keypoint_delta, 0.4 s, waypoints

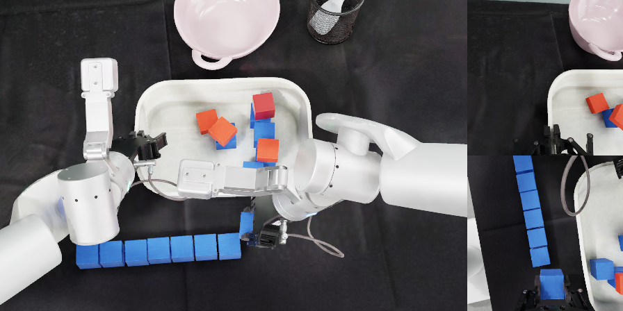R 25 1019 281, -35 94 3, 9 0 100, 30. L -142 1043 417, 10 76 64, 99 -15 2, 4. Camera 1110, 0 94 35, 100 0 0

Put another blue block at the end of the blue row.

R504530495507501518496501459 L500500500496501500505499500
